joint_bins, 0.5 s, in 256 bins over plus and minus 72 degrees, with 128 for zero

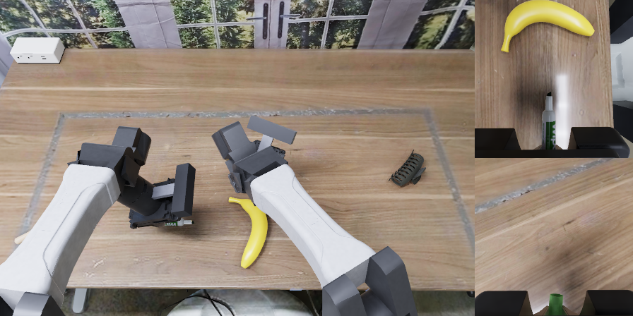R joints 27 133 113 -46 32 48, 492 -69 68, 56 -32 -77, -47 -88 2, 14. L joints -9 121 103 -69 23 83, 403 157 78, -3 -40 -92, -100 5 2, 14. Camera 151 -4 765, 50 -1 -87, -4 -100 -1

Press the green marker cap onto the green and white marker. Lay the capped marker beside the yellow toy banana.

121 113 90 173 88 65 0 127 86 105 129 120 76 0
